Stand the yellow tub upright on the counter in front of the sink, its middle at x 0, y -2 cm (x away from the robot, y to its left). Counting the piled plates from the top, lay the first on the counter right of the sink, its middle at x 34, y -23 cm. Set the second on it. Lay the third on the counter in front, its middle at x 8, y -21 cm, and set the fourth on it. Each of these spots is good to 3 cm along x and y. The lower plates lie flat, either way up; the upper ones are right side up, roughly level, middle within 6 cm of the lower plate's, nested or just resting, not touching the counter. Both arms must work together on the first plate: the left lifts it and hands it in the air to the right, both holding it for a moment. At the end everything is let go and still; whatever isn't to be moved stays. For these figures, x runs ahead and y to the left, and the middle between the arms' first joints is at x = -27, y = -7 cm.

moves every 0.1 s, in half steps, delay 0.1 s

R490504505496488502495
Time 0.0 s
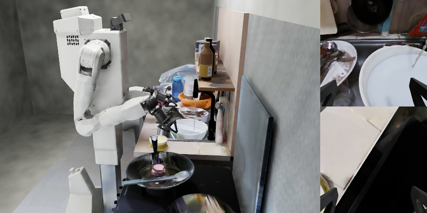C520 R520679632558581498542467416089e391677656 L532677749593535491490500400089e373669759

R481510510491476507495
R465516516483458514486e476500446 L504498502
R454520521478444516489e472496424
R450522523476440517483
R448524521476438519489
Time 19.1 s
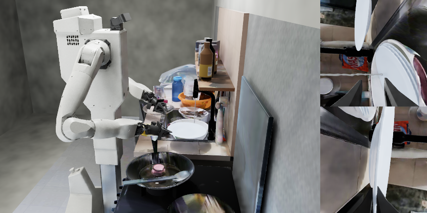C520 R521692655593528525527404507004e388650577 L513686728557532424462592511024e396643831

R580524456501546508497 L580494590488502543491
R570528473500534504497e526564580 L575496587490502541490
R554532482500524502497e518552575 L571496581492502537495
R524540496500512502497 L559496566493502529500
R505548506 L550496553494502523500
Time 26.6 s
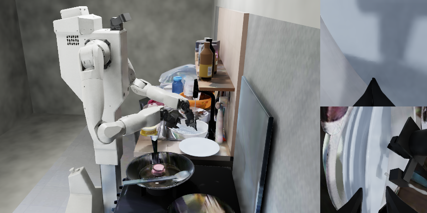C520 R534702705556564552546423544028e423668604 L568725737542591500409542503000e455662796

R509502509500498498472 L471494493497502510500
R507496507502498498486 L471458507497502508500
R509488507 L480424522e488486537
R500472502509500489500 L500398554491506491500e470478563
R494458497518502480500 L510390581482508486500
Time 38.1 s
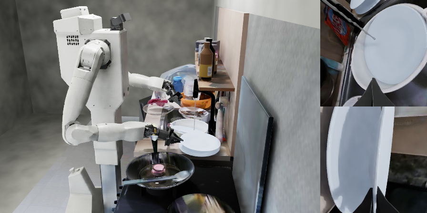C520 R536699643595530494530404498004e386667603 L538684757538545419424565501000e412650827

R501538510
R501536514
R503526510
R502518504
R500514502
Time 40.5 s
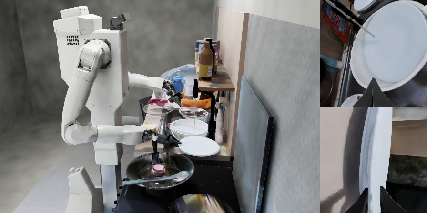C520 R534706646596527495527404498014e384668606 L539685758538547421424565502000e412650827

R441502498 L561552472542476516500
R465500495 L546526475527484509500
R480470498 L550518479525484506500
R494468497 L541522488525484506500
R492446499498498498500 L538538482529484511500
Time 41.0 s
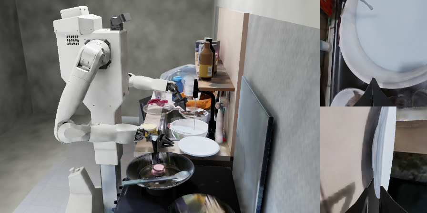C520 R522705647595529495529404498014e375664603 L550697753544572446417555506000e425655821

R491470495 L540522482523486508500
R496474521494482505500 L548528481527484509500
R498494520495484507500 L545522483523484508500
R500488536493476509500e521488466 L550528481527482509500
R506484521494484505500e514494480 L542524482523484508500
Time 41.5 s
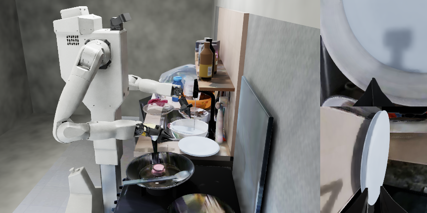C520 R520699651594533503533406502014e376661597 L558706750543585469412547508000e437658814

R509488551495468509505 L546542477527482509500
R506498538495474507505 L534526482519488506500
R509502551491464511500 L540534478521488508500
R513496527495476507500 L528520483515490505500
R513498553493464511500 L519542490508492503500
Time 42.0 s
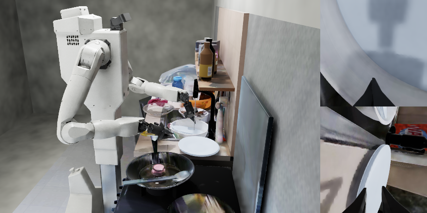C520 R521698662588541524539409515018e383660591 L566714745539592492408539506000e450661803

R514500563489456515500 L514550478502496500500
R510502555491464513500 L501548492
R523490546493466507506 L489540487
R515496531495476507506 L495514488
R509506547493468511500 L495524490
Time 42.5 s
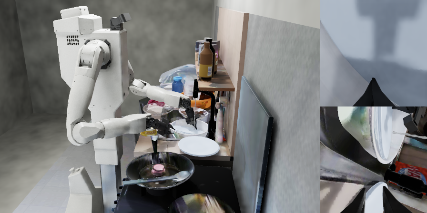C520 R523699678569553548541416534022e398660587 L568725742537593498407537504000e454663795

R510502535497476508500 L493520495
R516502539497480506500 L487522487
R524500542496482504500 L478526484
R521506544498486504500 L469526473
R528504535500494502500 L458526464
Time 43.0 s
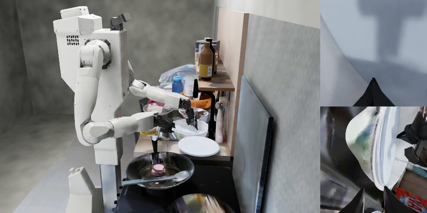C520 R525701689554560559539420546023e410662589 L570725741541591499409541504000e453664794

R527506527 L456526464499502508500
R523510524e515518533 L456528466497502510500
R516508522e511516529 L463526474497502510500
R512506521 L468524479497502508500
R509506509 L468524481497502508500
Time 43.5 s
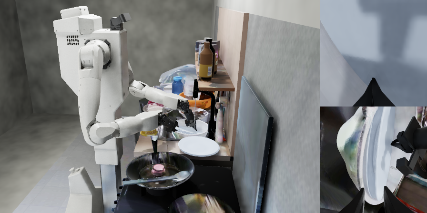C520 R530702696552560560539420546023e415665596 L568726738542591500409542503000e452665793

R506502501 L468524481497502510500
L468524481497502510500
L468524481497502510500
L468524481497502510500
L468524481497502510500
L468524481497502510500
L468524481497502510500
L468524481497502510500
L468524481497502510500
R504502504 L468524481497502510500
R509504507 L468524481497502510500
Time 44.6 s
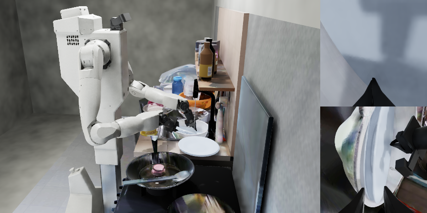C520 R531703696552560560539420546023e416666597 L568726738543590500410543503000e452665793

R511504511 L468524481497502510500
R510500515 L468524481497502510500
R510502515 L468526481497502510500
R509506513 L468524481497502510500
R509502513 L468524483497502510500
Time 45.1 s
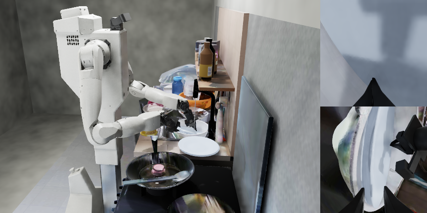C520 R533704698552561560539421547023e418667600 L568726738543590500410543503000e451665793

R509496513 L468526481497502510500
R512494515 L468524481497502510500
R514498515 L468524483497502510500
R514502517 L468526481497502510500
R512506519 L470524483497502510500
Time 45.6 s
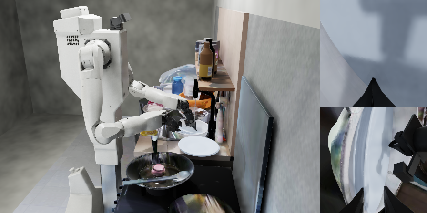C520 R536705701552561559539421547023e421668602 L568726738543590500410543503000e451665793

R510504515502500500476 L468510485497502510500
R507502511502500500476 L469496489497504510500
R505496508502500498490 L470460503497504508500
R505488508 L484424520
R498476502509502493500 L496400555489506495500
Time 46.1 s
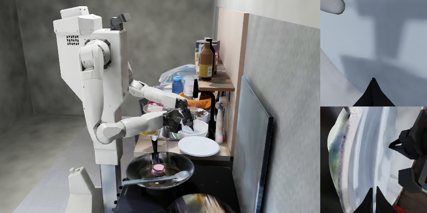C520 R537707703552562559540421547003e421669604 L561722734536593497407537505000e450664796

R494462497517502486500 L498398575481510492500
R485436489530506475497 L491406585479512490500
R478422478537508468497 L474430581479514494500
R464430461535508470497 L458450559473518495500
R449450451526506479497 L454458545469520491500
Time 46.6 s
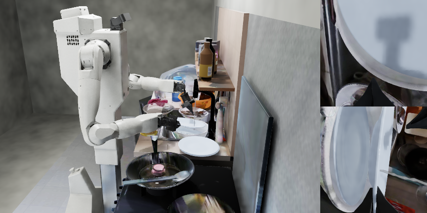C520 R533696700563540567526408530003e412667599 L561696752543587475411546506000e441656814

R436470428515506488497 L444476526467522491500
R460482448507504493497e444476462 L453498511479516496500
R455488438506504495497e443466456 L448502505476516496500
R442482425508504495497 L442492500463522492500
R422476407508502495497 L438480506454524487500
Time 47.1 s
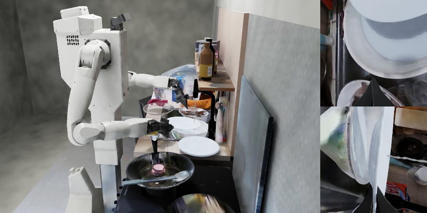C520 R521693685568530567521405521003e396660588 L551688755543572445417555507000e426652823

R419498396500502498497 L428502505461526492500
R449500435 L450516501480514498500
R452488445504502498497 L460508502479512496500
R473472469508502495497 L480494500483508496500
R462474448505504493497 L486498505490504497500
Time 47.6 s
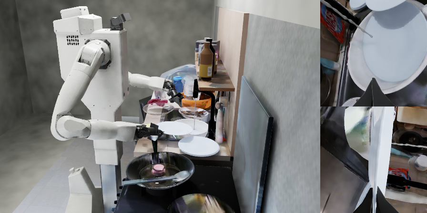C520 R506694666569531566522405521003e382645573 L539685755537550421423563504000e414651826

R467490455e471456471 L492508503
R458484446506502495497 L488504499494504501500
R464488461 L492502499
R457486454506500495497 L494502499
R468488461 L498504500
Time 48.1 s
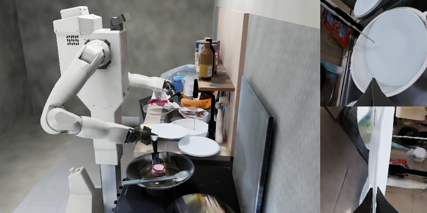C520 R496695653570530564522405521003e375632564 L538684756535545418424565503000e413651826

R461486454504502496497 L498504500498500500500
R464492463
R452500459506502495497 L498504500
R433518455506502495497
R444532462504502496497
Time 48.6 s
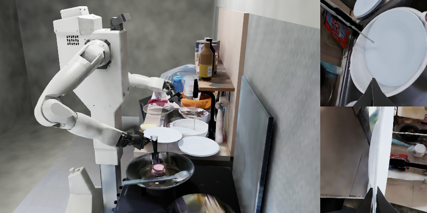C520 R486696642572529564521404520003e373620558 L538685756535545418424565503000e413651826

R454552479
R485540495
R509520505507502493497
R515512507505500493497
R510510501
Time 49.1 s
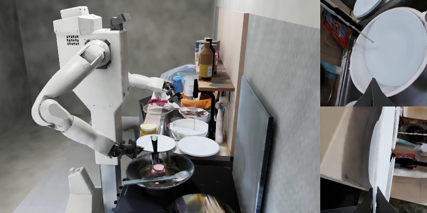C520 R477708638571529564521404520003e369620559 L537685756535545418424565502000e413651826

R506504499
R504500500
R504498500
R504498502
R502498502
hold
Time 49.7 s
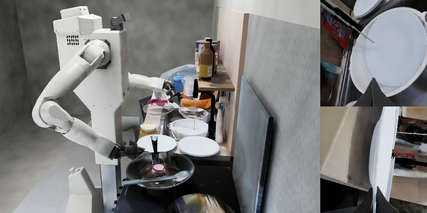C520 R478709638572527564520404519003e369623561 L537685756535545418424565502000e413651826

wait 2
R500500500500500500522
R502500500500500500522
R500502500500500500517
R500504500
R489504491
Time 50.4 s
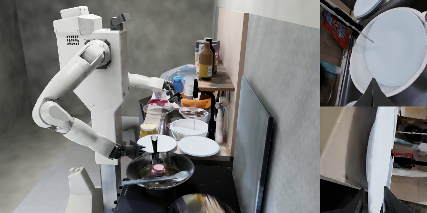C520 R479709638572527564519404519024e369623561 L537685756535545418424565502000e413651826

R478502482
R465500471
R456504460
R463480468
R471458475e547412445
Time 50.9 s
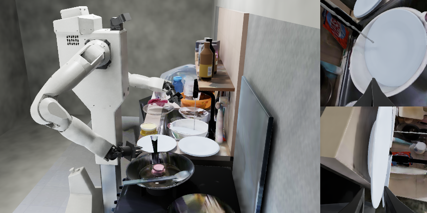C520 R473708633572526564519403518024e370616557 L537685756535545418424565502000e413651826

R488442497e565412443
R505440508494496505500e573418448
R540460538492494505500e540480480
R565486564489494507500
R579504580491496507500e486598540
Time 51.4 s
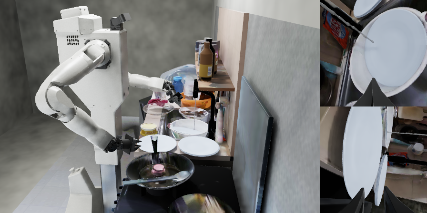C520 R474698634570531564522405522024e379604549 L537685756535545418424565502000e413651826

R563498570e486588540
R567496570496496502500e496588543
R553498549494498503500
R560496552496498502500
R545500544496498502500
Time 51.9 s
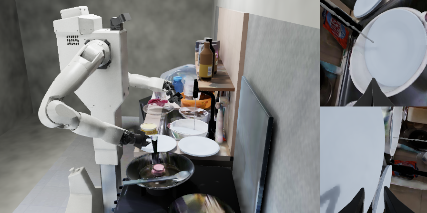C520 R488699649566539564527408528024e378623557 L537685756535545418424565502000e413651826

R552504557494496503500
R547500543
R560500552494498503500
R546502542496498504500
R556504555494496505500
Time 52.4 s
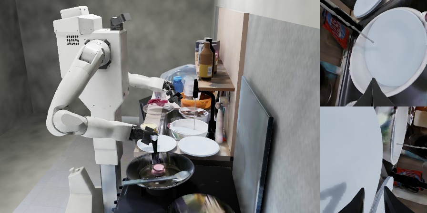C520 R497701660563544563530410533024e382636565 L537685756535545418424565502000e413651826

R547500543
R558502556494496503500
R546502542
R558504556494496505500
R544500542494498505500
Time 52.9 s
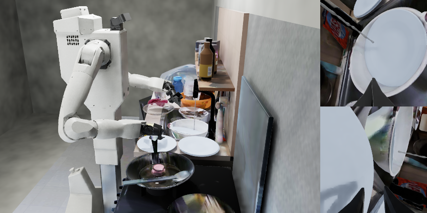C520 R509703673559551563533414538024e392650576 L537685756535545418424565502000e413651826

R556502555494498505500e550552557
R569500569494496505500e564560572
R567510568492496505500
R561496564
R542498542500500500500
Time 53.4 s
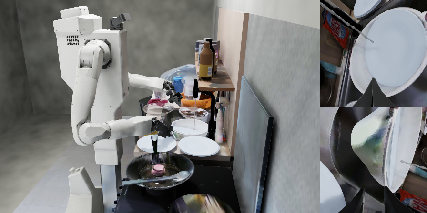C520 R523705687554557562537418543024e405662590 L537685756535545418424565502000e413651826

R531512527
R523516524
R521512526
R515510525
R516504518
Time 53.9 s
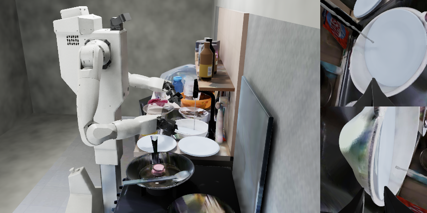C520 R529706694554557562537418543024e411666597 L537685756535545418424565502000e413651826

R509504509
R502504504
R500504500
R500506498
hold
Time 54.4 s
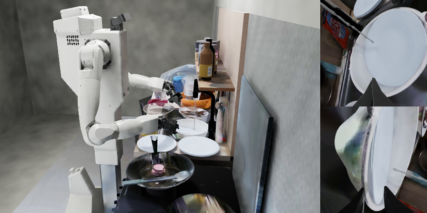C520 R531707696554557562537418543024e413667599 L537685756535545418424565502000e413651826

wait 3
R505500506
R509502511
R514502517
R514502517
R512504515
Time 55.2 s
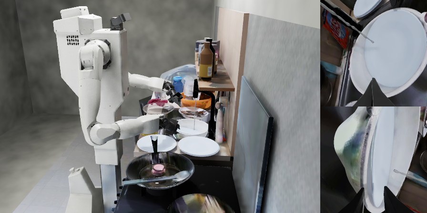C520 R533707698554557562537418544024e415668601 L537685756535545418424565502000e413651826

R507508513
R507506513
R507502511
R507502513
R510502515
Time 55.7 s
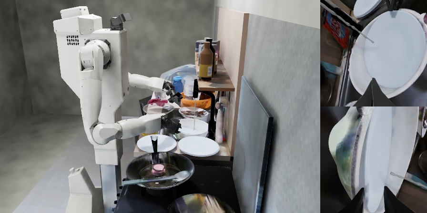C520 R535707701554557562537418544024e418669604 L537685756535545418424565502000e413651826

R512506517
R514506519
R510506515500500500476
R505506512500500500476
R505496510502500498489
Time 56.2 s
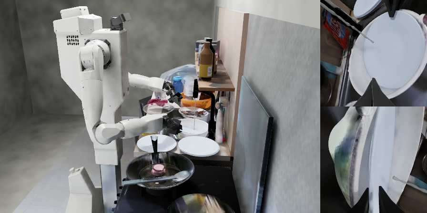C520 R537710703553559561538419545007e420670607 L537685756535545418424565502000e413651826

R505490508
R498478502507500493500
R494464499515502488500
R483434492526506479497
R480410484535508472497
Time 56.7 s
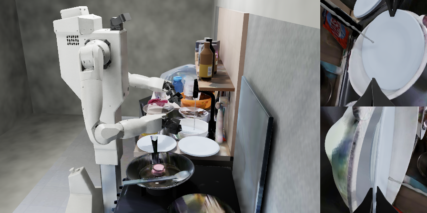C520 R537707704556553563534415541003e417670606 L537685756535545418424565502000e413651826

R469412469531508473497
R457428456526508477497
R445452431517506486497
R433474414509506493497
R426490401504504496497e412444425
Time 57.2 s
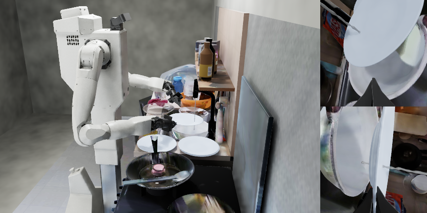C520 R526692693567530568521405522003e400665595 L537685756535545418424565502000e413651826

R421492399504504496497e412436425
R416490404504504498497
R414488410
R446490441
R454490438502504498497
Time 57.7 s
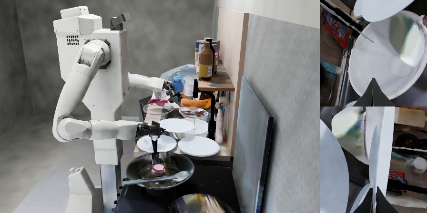C520 R507694670568531566522405522003e382649578 L537685756535545418424565502000e413651826

R474480460506504495497
R461476450507502493497
R466490459
R459484450504502496497
R466486461
